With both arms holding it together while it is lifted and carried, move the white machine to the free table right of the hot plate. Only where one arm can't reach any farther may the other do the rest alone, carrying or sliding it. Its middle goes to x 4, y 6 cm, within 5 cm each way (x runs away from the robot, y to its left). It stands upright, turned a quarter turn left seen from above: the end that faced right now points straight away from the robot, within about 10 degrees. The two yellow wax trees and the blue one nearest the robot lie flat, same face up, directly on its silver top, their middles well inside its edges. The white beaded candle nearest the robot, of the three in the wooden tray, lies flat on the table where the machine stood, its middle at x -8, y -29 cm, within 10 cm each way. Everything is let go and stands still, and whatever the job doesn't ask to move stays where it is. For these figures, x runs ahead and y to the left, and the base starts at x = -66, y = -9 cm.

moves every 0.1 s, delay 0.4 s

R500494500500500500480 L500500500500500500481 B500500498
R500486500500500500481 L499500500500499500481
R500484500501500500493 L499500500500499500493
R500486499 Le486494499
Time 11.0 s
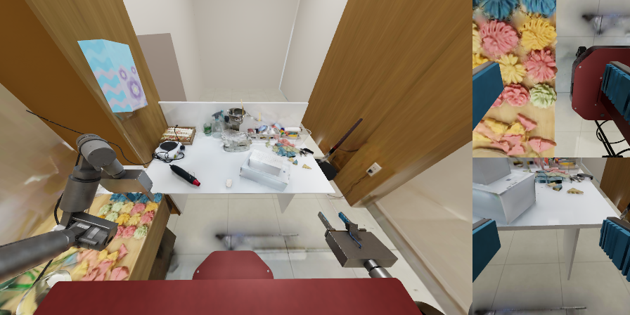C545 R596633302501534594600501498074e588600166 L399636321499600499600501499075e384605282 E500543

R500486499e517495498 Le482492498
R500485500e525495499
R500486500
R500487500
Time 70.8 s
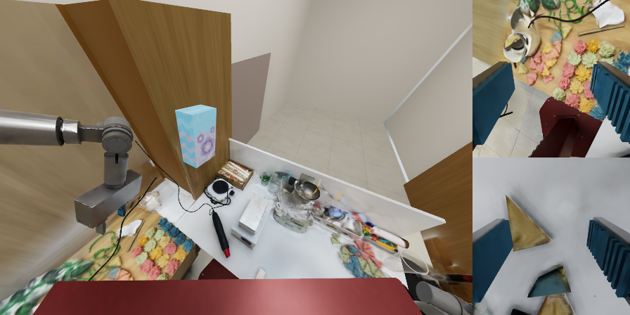C544 R649701226502598482400501494056e603618195 L396613290458587474514535593057e374521288 E500543

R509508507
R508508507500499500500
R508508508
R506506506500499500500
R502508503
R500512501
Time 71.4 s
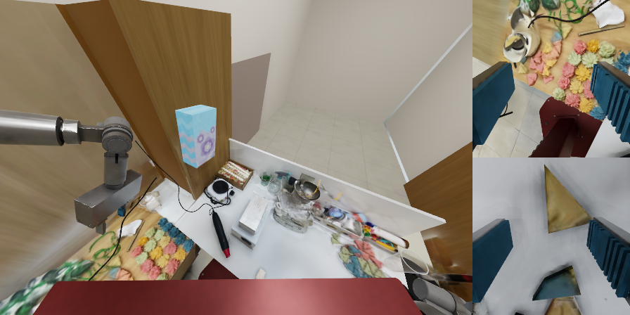C544 R651705228502598482400500493056e605619198 L396613290458587474514535593057e374521288 E500543

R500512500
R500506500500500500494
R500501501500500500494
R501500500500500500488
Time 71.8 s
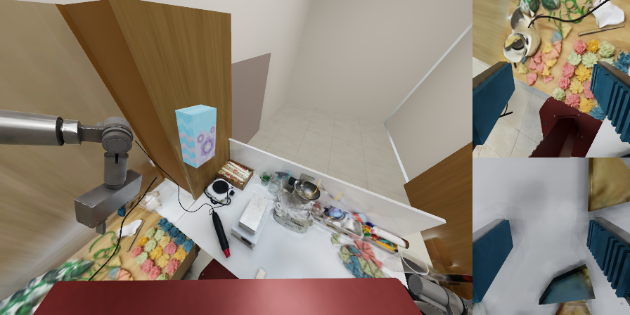C544 R653709230502598482400500492056e607620200 L396613290458587474514535593057e374521288 E500543

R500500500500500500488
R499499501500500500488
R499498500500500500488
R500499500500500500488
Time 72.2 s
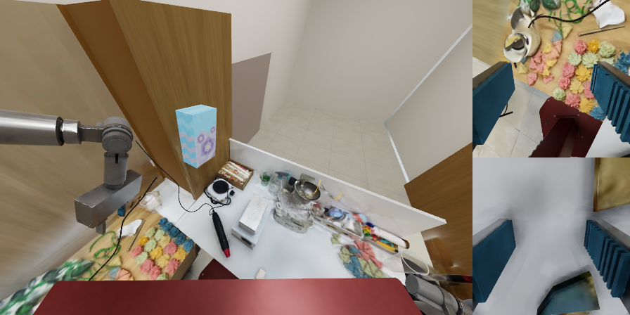C544 R653711230502598482400500491049e607620201 L396613290458587474514535593057e374521288 E500543

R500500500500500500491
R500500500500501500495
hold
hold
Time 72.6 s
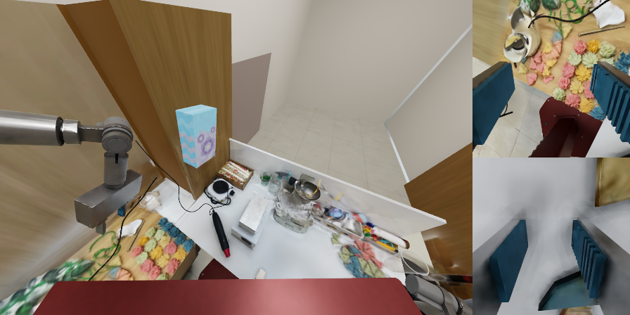C544 R654710230502598482400500491030e607620201 L396613290458587474514535593057e374521288 E500543

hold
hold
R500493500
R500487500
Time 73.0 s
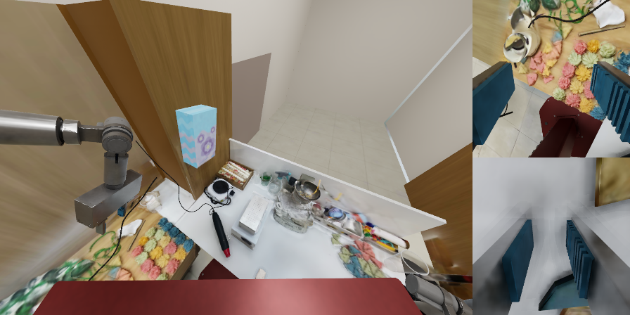C544 R654710230502598482400500491024e607620201 L396613290458587474514535593057e374521288 E500543

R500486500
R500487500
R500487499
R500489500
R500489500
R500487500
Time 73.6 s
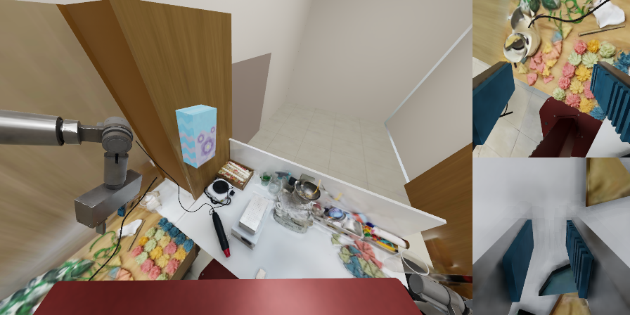C544 R653706230502598482400500491024e607620200 L396613290458587474514535593057e374521288 E500543

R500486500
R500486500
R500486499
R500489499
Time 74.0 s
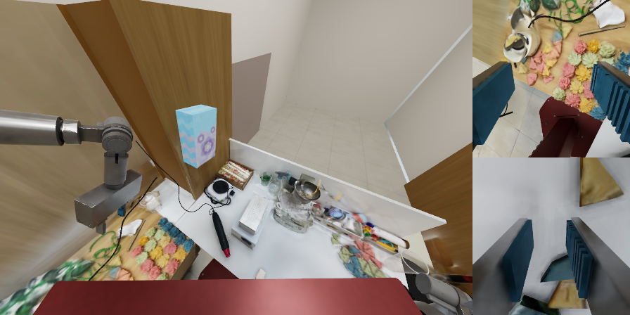C544 R653701230502598482400500491024e608619199 L396613290458587474514535593057e374521288 E500543

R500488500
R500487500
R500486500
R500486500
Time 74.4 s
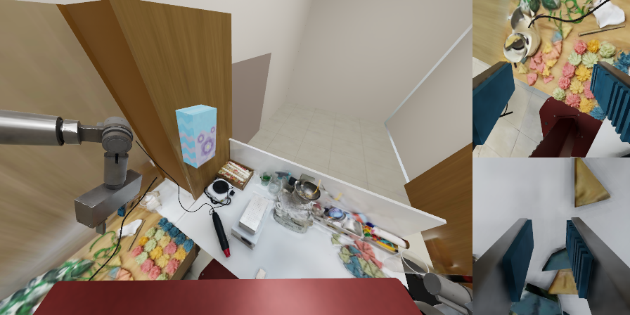C544 R653695230502598482400500491024e608618198 L396613290458587474514535593057e374521288 E500543

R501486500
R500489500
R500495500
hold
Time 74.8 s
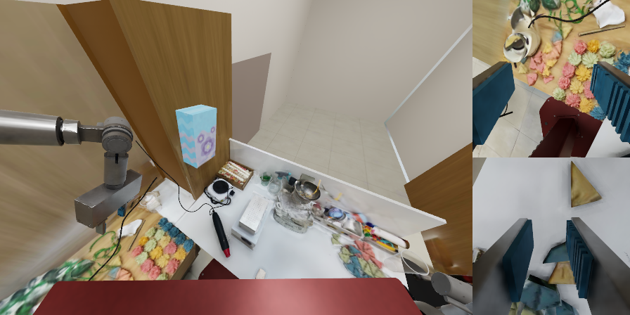C544 R653690230502598482400500491024e609617197 L396613290458587474514535593057e374521288 E500543

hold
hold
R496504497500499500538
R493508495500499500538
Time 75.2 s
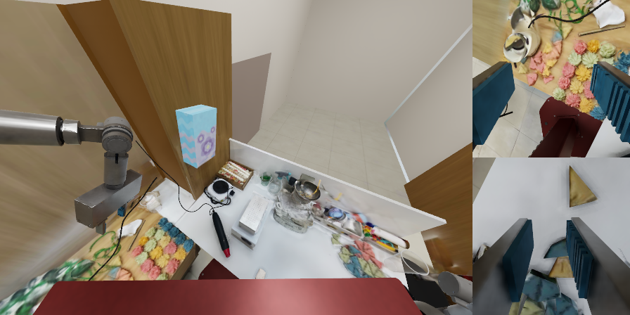C544 R653686230502598482400500492024e610617197 L396613290458587474514535593057e374521288 E500543

R492510494500499500516
R492510495
R492510494
R493510494
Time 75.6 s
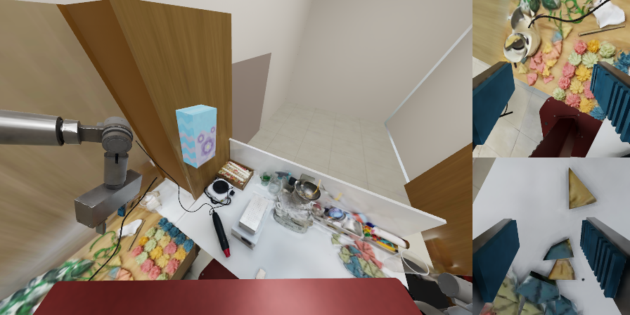C544 R652687230502598482400500491054e609617196 L396613290458587474514535593057e374521288 E500543

R493509495
R494507496
R495506496500499500500
R495506497
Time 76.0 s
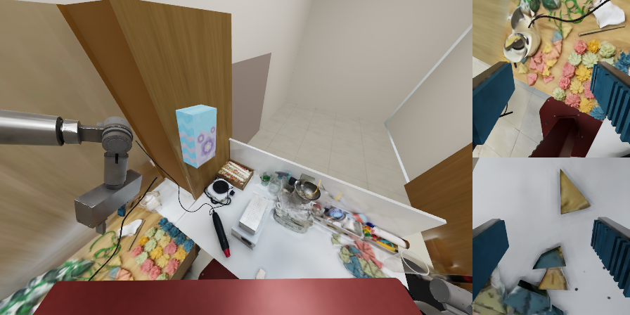C544 R649691227502598483400500490062e605617193 L396613290458587474514535593057e374521288 E500543

R495506497
R495506497
R496505497
R496505497
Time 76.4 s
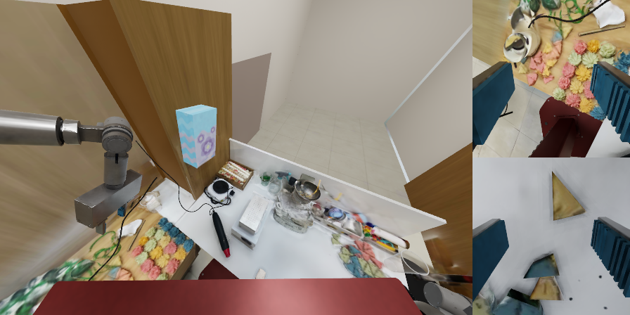C544 R647694226502598483401500490062e603617192 L396613290458587474514535593057e374521288 E500543

R497504497500499500500
R497503498
R497503498
R498503498
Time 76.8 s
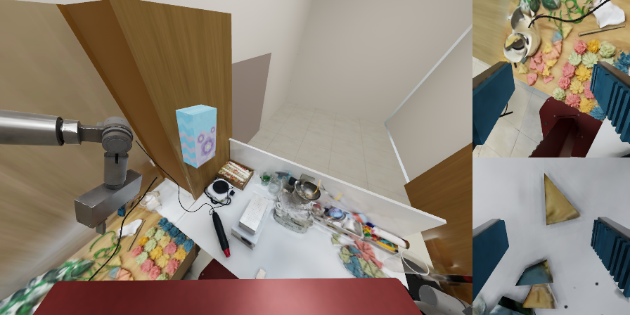C544 R645697224502598483401500490062e600616191 L396613290458587474514535593057e374521288 E500543

R498503499
R498503499
R498502498
R498502498
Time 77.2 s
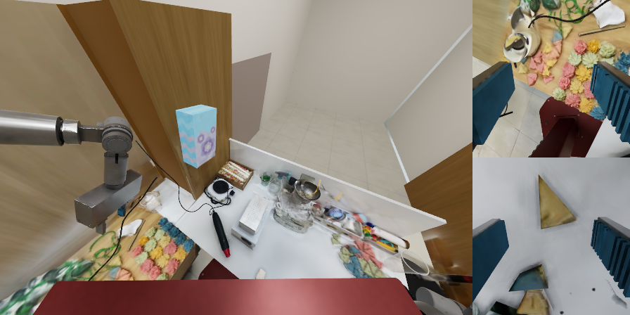C544 R643698224502598483401500489062e599616190 L396613290458587474514535593057e374521288 E500543

R498502499
R498502499
R498503498
R498503498
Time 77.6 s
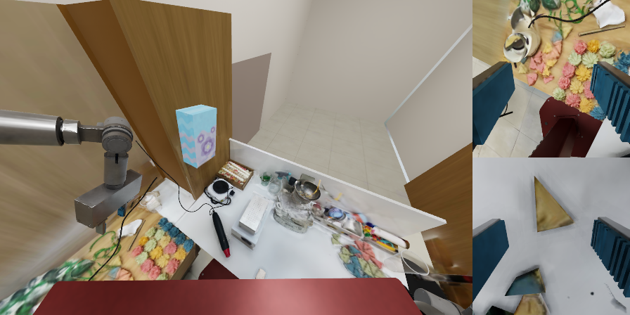C544 R643699223502598483401500489062e598616190 L396613290458587474514535593057e374521288 E500543

R498502499500499500500
R498502499
hold
hold
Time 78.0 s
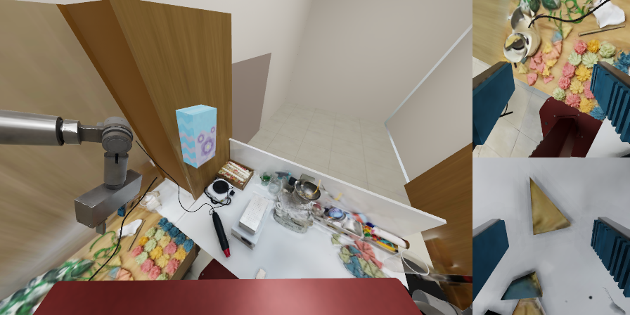C544 R642700222502598483401500489062e597616190 L396613290458587474514535593057e374521288 E500543

hold
hold
R500506500
R500512499
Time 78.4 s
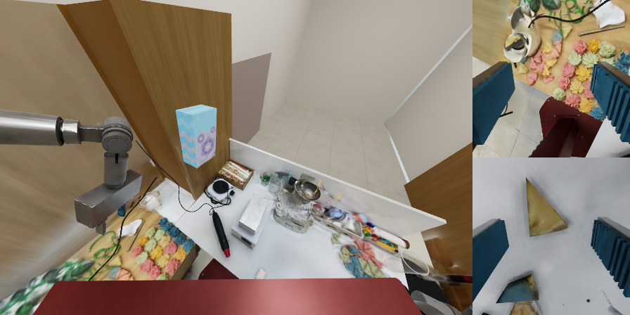C544 R641701222503598483401500488062e596616189 L396613290458587474514535593057e374521288 E500543

R500513500
R500508501
R500509501
R500513500
R500512500
R500506500500499500494
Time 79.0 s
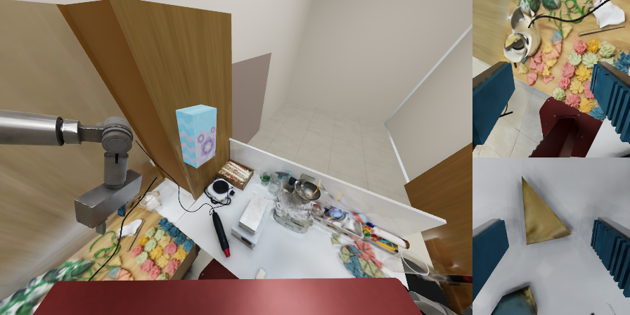C544 R641706221503598482401500488062e596617190 L396613290458587474514535593057e374521288 E500543

R500501501500499500494
R500500500500500500488
R500500500500500500488
R499499500500500500488
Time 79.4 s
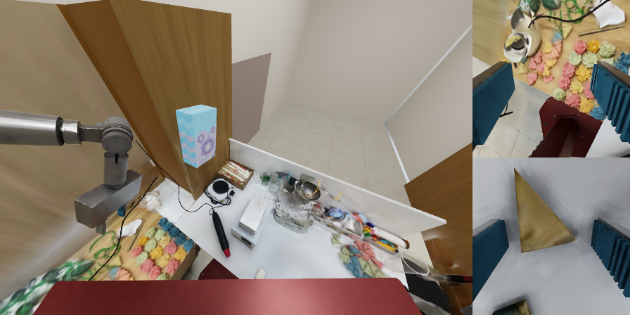C544 R641710221503598482401500488060e596617191 L396613290458587474514535593057e374521288 E500543

R500499500500500500488
R500500500500500500488
R500500500500500500488
R500500500500500500488
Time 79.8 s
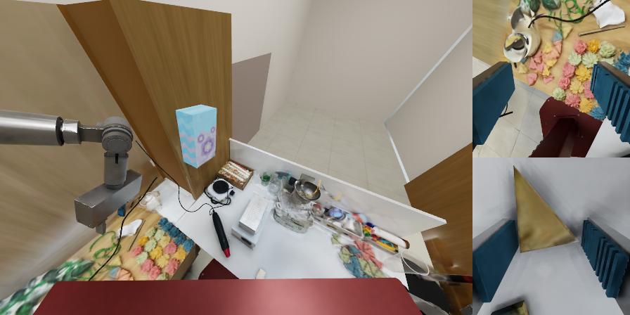C544 R641710221503598482401500487047e596618191 L396613290458587474514535593057e374521288 E500543

R500499501500500500494
R500500500500500500494
R500494500500500500494
R499488500500500500504
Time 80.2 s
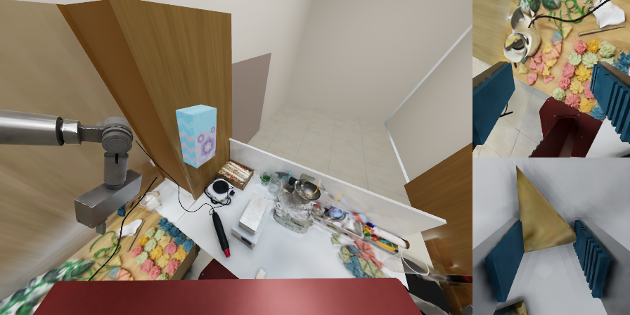C544 R641711221503598482401500487035e596618191 L396613290458587474514535593057e374521288 E500543

R500486500
R500486500
R500486499
R500489499
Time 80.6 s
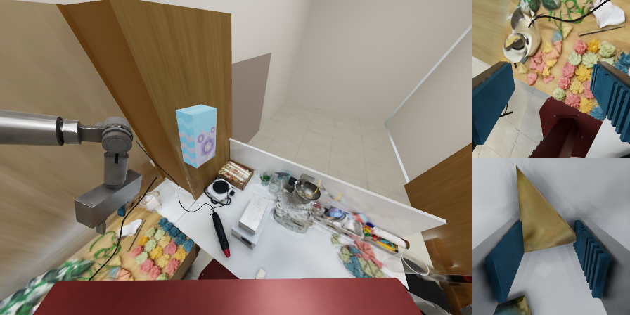C544 R641709222503598483401501487035e596617191 L396613290458587474514535593057e374521288 E500543

R500489500
R500487500
R500486500
R500486500
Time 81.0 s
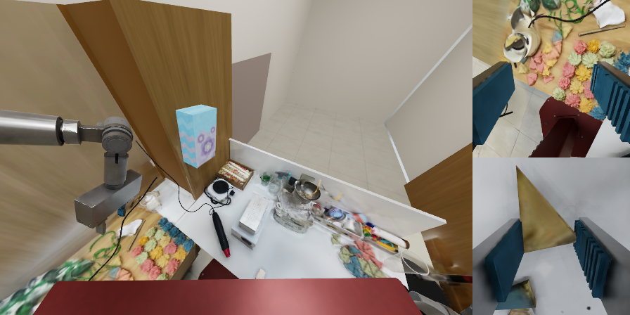C544 R641703222503598483401501487035e596616189 L396613290458587474514535593057e374521288 E500543

R500486500
R500489500
R501489500
R500487500
